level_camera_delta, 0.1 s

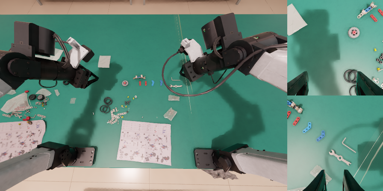R 163 396 277, -27 88 39, 83 0 56, 22. L -219 384 257, 32 83 45, 81 1 -58, 58. Camera 556, -1 92 39, 100 1 0

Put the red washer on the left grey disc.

R500500500500500500501 L500502495500501499500
